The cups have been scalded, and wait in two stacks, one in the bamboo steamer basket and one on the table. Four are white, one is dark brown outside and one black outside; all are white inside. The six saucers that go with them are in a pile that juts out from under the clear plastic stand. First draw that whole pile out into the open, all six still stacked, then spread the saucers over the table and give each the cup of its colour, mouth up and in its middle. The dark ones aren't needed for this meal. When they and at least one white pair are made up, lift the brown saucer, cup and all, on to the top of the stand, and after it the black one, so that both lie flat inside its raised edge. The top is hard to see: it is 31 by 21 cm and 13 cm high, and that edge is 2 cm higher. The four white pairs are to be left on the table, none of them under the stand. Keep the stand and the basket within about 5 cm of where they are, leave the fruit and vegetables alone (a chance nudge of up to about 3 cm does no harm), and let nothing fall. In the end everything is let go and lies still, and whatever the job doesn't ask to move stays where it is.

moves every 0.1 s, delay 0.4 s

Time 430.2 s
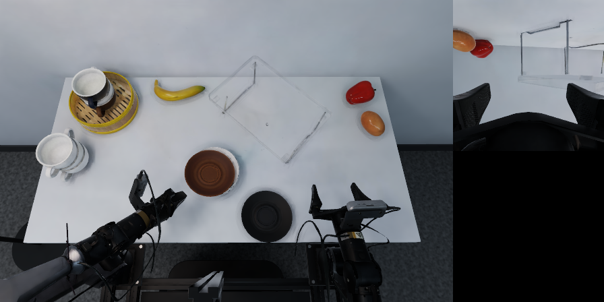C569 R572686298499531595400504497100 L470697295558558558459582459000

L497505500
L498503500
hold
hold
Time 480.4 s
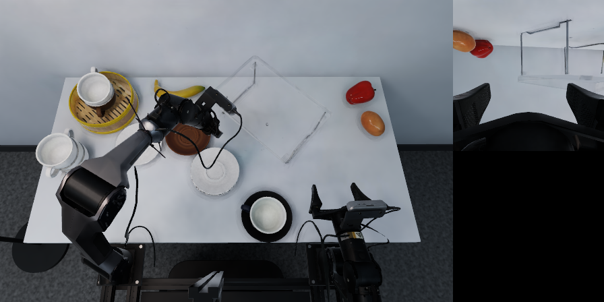C569 R572686298499531595400504497100 L479690356527589537420499560034

L357497531506454498500
L365497516506457498500
L377497505506462498500
L392498496505467499500
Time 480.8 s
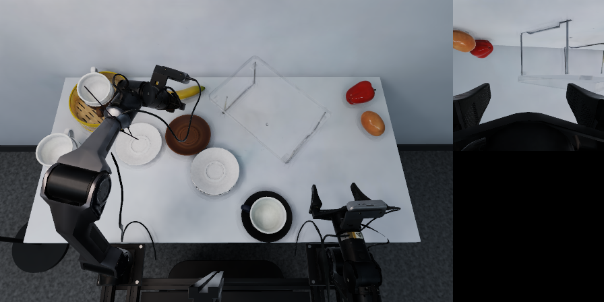C569 R572686298499531595400504497100 L445689371510587548402500521034

L410499492505473499500
L431500491504479499500
L455502494503486500500
L476504498501493500500
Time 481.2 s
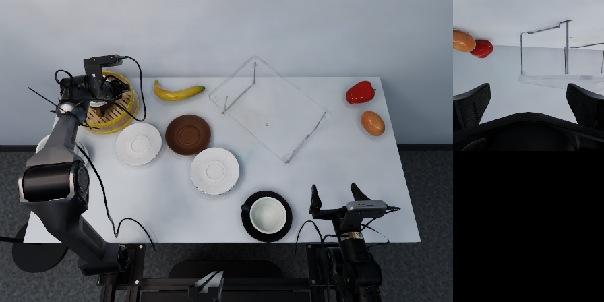C569 R572686298499531595400504497100 L404686373488584553403502476034

L488505501500497500500
L493506502
L494506501
L494507501
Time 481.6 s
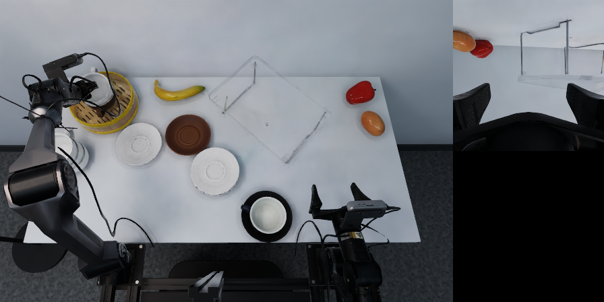C569 R572686298499531595400504497100 L387684371479582553409503458034

L494507501
L495506500
L497503500
hold
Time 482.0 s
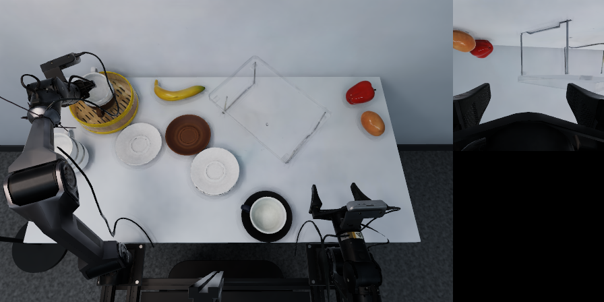C569 R572686298499531595400504497100 L386684371479582553409504458034

hold
hold
hold
hold
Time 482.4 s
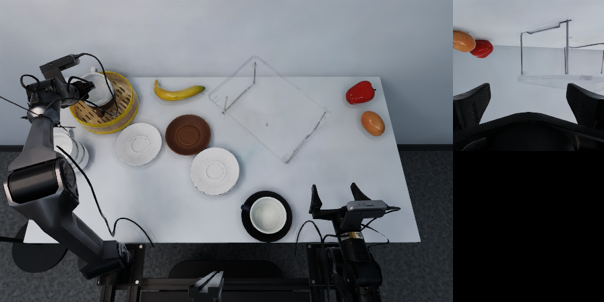C569 R572686298499531595400504497100 L385686371478582552410503457034

L498507504
L497513508500500501500
L497511508
L497509509
L498507509
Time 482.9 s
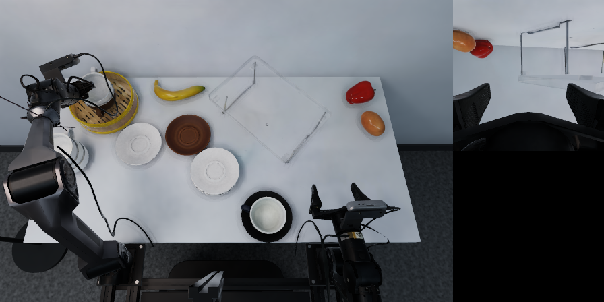C569 R572686298499531595400504497100 L385686371478582552410503457034

L498506509
L499504507
L500503506
L500503506
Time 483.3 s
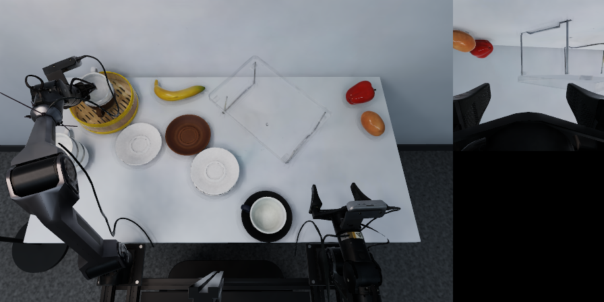C569 R572686298499531595400504497100 L384691374478582552410503457034

L499504507
L499505507
L500504507
L500501505
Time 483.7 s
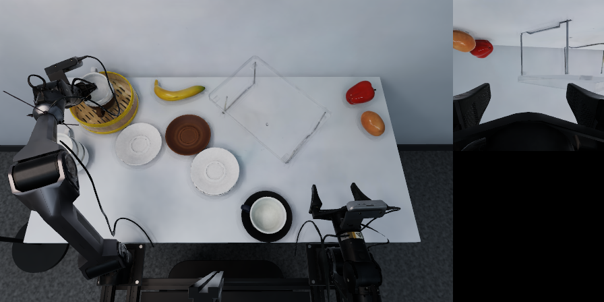C569 R572686298499531595400504497100 L383693375478582552410503457034

L501499503
L501498502
L502498502
L502498502
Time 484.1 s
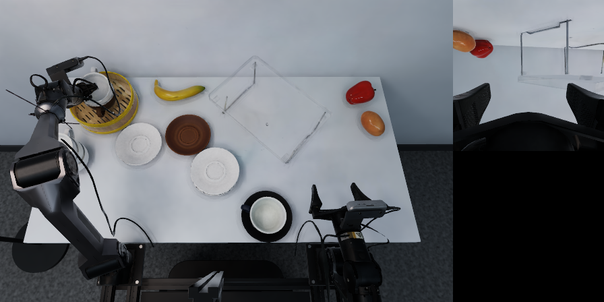C569 R572686298499531595400504497100 L382695377478583552410503457034

L502498502
L502498502
L502498501
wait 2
L501499500500501500466
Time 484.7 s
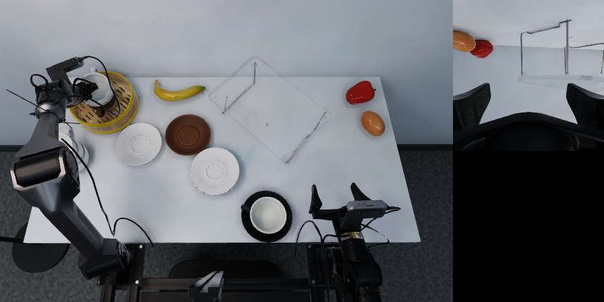C569 R572686298499531595400504497100 L382695377477582552410503457034

L501499500500501500466
L501499500500501500482
L500499500500501500494
L500495499500501500494
L501491498500501500494
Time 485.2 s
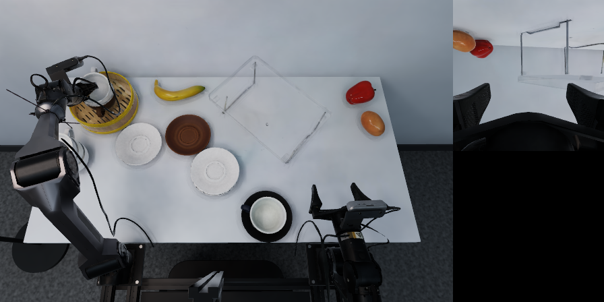C569 R572686298499531595400504497100 L382695377477582552410503457007

L502481496
L503472495
L503459496
L501449499503499500494
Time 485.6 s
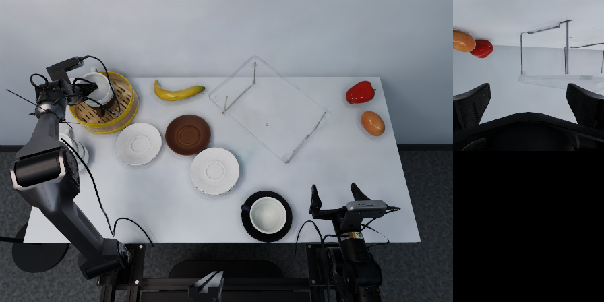C569 R572686298499531595400504497100 L382695377477582552409502458007

L500456502504498500494
L499468502505498500494
L499480501504498500494
L498484501504498500494
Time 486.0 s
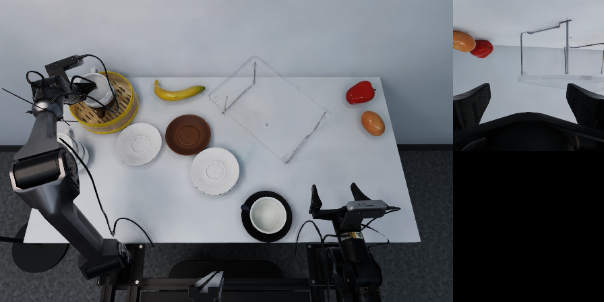C569 R572686298499531595400504497100 L383689375479585549409501459007

L498484502504498500494
L498484502505498500494
L498485502504499500494
L498489502503499500494
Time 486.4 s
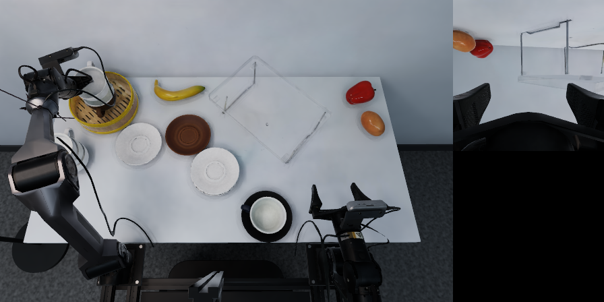C569 R572686298499531595400504497100 L383685375479584549409501459007

L498494502
hold
hold
hold
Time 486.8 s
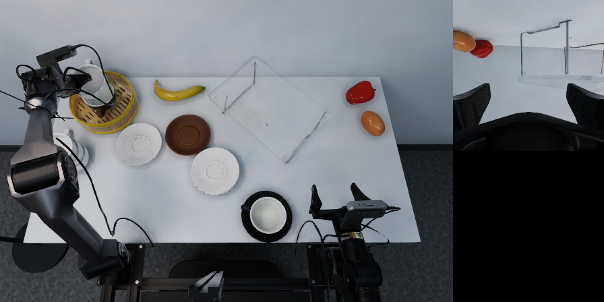C569 R572686298499531595400504497100 L383681376478583551409502458007

hold
L510501492498501501494
L519502485496502502494
L528506477494505502494
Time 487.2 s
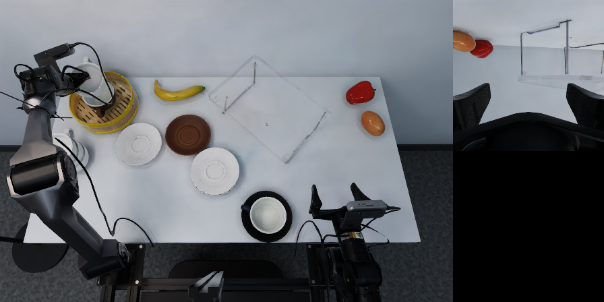C569 R572686298499531595400504497100 L383681376478583552410502457007

L534510473493508502494
L535514470493510501494
L524511479495508501494
L522514480495508501494
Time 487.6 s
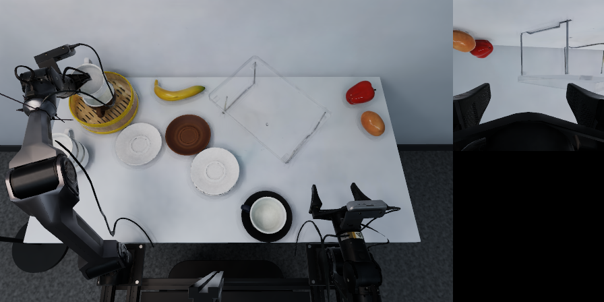C569 R572686298499531595400504497100 L387680372478583551409501458007

L525517478495508500494
L530520473494509500494
L524517480495508500494
L523518479496508500494
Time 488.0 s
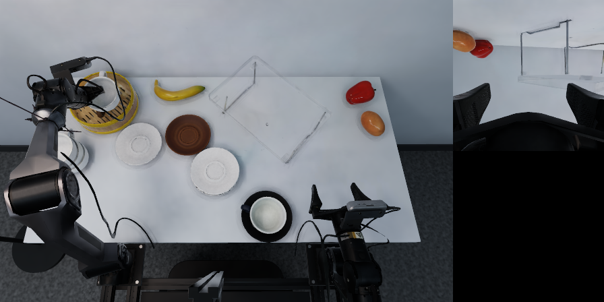C569 R572686298499531595400504497100 L395683364481586547406499465007

L524520476496509500494
L527523471495510500494
L522519478495508500494
L519522479495508501494
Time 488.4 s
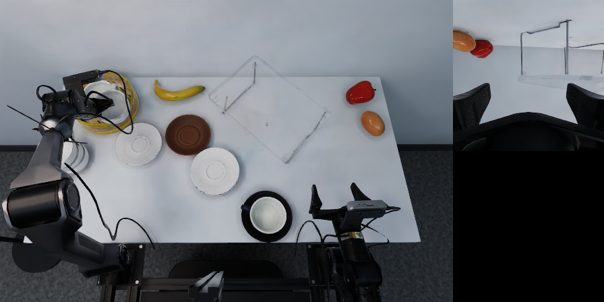C569 R572686298499531595400504497100 L403687356485589544404498472007

L518524479496508501494
L518526478495508501494
L513528484496506500494
L508526491497504500494
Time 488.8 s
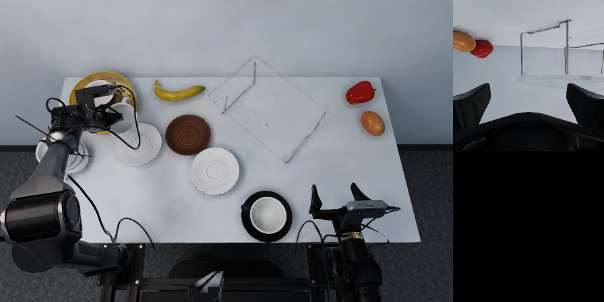C569 R572686298499531595400504497100 L409692348489590541402498479007

L505524496498503500494
L504523497498503500494
L504523496497503500494
L504523495497503500494
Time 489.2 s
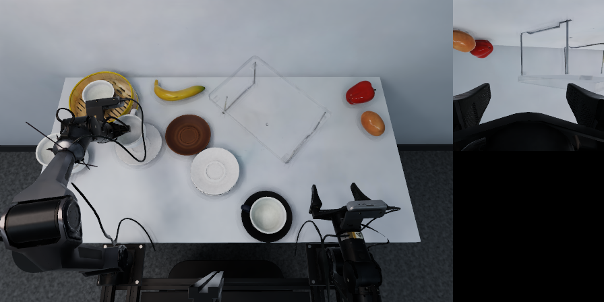C569 R572686298499531595400504497100 L412698343491591540401497484007

L504522495496502500494
L504522495496502501494
L504521495496502500494
L503520494496502500494
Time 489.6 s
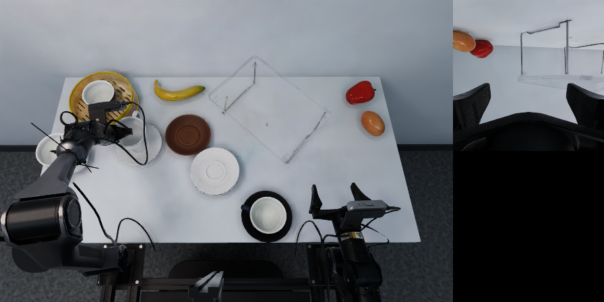C569 R572686298499531595400504497100 L413702343491591541401497484007

L502518494496502501494
L503515494496502501494
L503513494496502500494
L503513494496502501494
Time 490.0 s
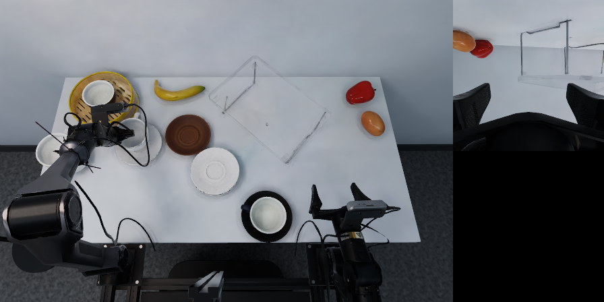C569 R572686298499531595400504497100 L413704344491591541401497484007

L502513494496503501494
L502513494496502501494
L502511494497502501494
L501507496
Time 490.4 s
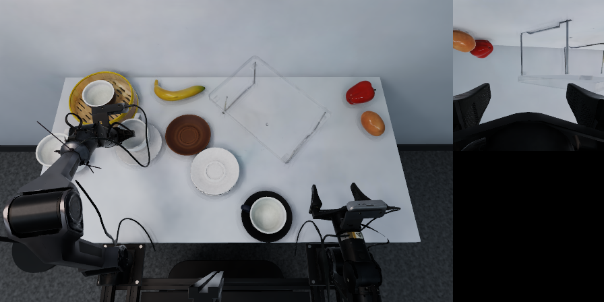C569 R572686298499531595400504497100 L413705344491591541401498484007

L500503499
hold
hold
hold
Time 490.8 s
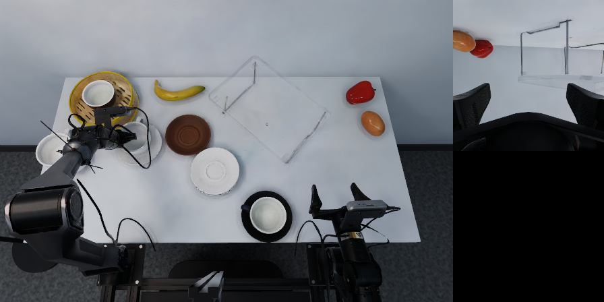C569 R572686298499531595400504497100 L414708342491592539401497486007

L500501499499500500528
L500501499499500500528
L500501499499500500519
hold
hold
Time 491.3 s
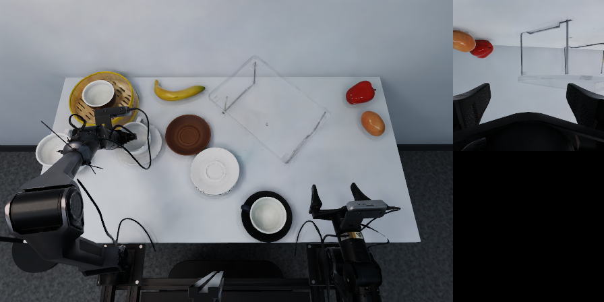C569 R572686298499531595400504497100 L414708343491592539401497486015

hold
hold
L501492495
L502483491499500501500
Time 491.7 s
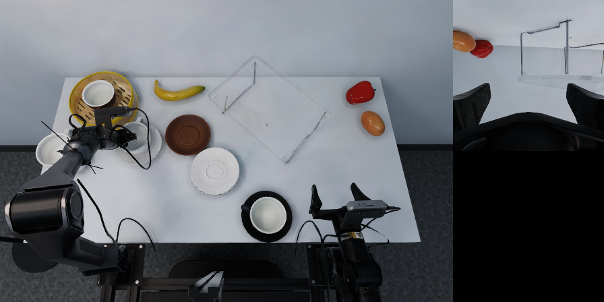C569 R572686298499531595400504497100 L413708343491592539401496486033

L502469490
L502457491501500499500
L494460506501498499500
L486469519501496499500
L483479522500495499500
L479491524499494499500
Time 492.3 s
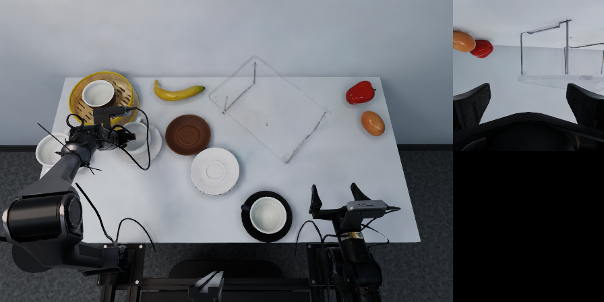C569 R572686298499531595400504497100 L414701340491592538401496486033

L476499526498494499500
L477501525499494499500
L474501526499493499500
L472500527499493499500
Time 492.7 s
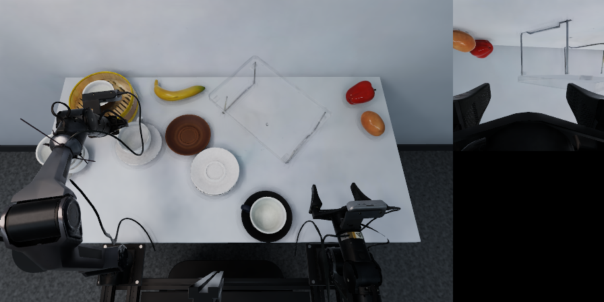C569 R572686298499531595400504497100 L410692348489592539402496483033

L473499525499493499500
L471499524499494499500
L472500522499494499500
L473500519499494499500
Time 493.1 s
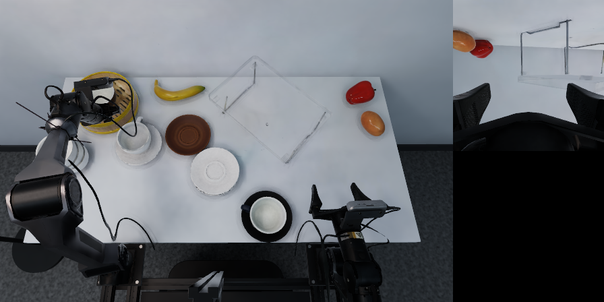C569 R572686298499531595400504497100 L402693358487592537403496477033

L480500513499496499500
L483499510499496499500
L485499508499497499500
L486499507500497499500
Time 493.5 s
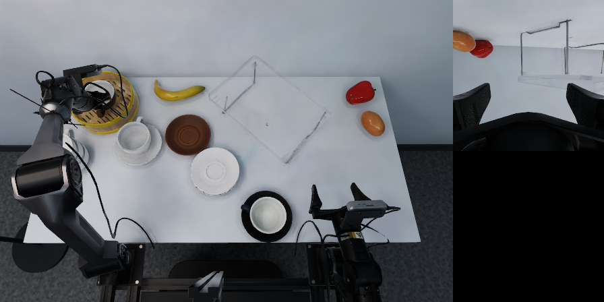C569 R572686298499531595400504497100 L394693367485592536404496471033

L487499505
L489499504500497499500
L490499504
L491499504
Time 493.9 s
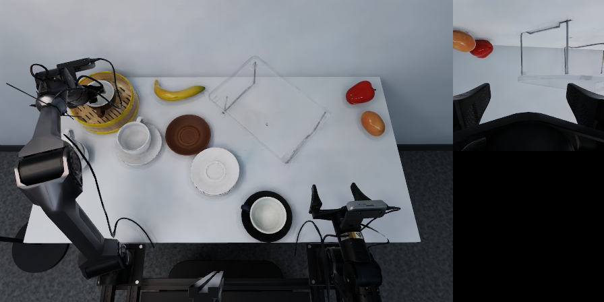C569 R572686298499531595400504497100 L389693371485592535405496468033

L490499503
L492498502
L494498500
L496498499
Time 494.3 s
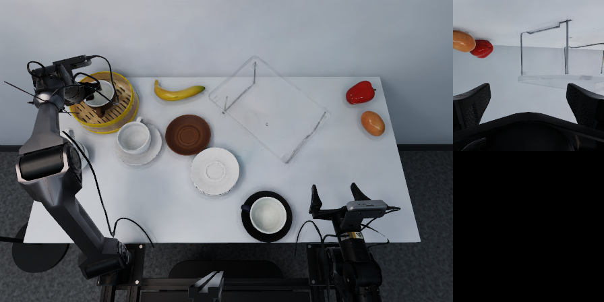C569 R572686298499531595400504497100 L386694373484592535406496467033

L498499499
L498499499
L498499499
L499499499
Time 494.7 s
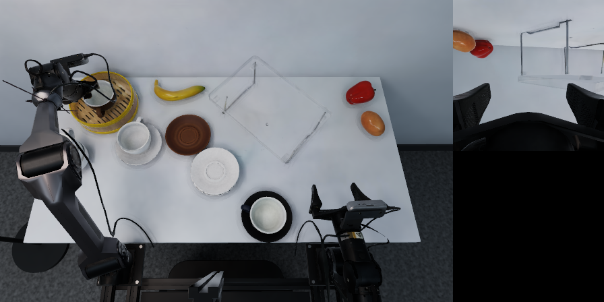C569 R572686298499531595400504497100 L385693374484593534406496466033

hold
hold
hold
hold
